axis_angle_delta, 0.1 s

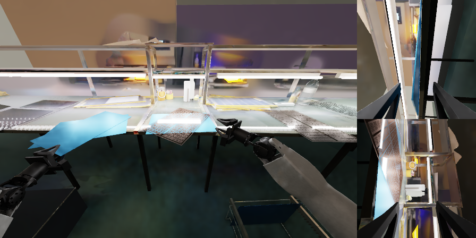R 653 -139 97, 78 62 3, -3 -2 100, 54. L 562 624 4, 100 7 3, 3 1 -100, 48. Base. Camera 147 60 382, 89 0 -45, 1 -100 0

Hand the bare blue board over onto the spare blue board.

right position: 0.0 0.0 0.0; rotation: 0.42 -0.91 -0.01 0.1; gripper: 5.4
left position: -0.6 0.1 0.5; rotation: 0.12 -0.92 0.36 0.5; gripper: 5.0
base: 0.0 0.0 0.0
